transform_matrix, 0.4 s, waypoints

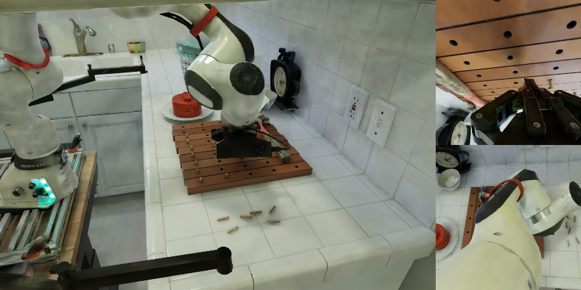R 551 -87 59, 10 60 -79, -99 16 0, 4. Camera 344 -796 500, 19 83 -52, 97 -23 0
matrix: -0.125 -0.987 0.098 0.551 -0.782 0.159 0.603 -0.087 -0.611 -0.001 -0.792 0.059; gripper: 0.004

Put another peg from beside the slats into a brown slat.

matrix: -0.124 -0.988 0.093 0.553 -0.780 0.155 0.606 -0.085 -0.613 0.002 -0.790 0.055; gripper: 0.000
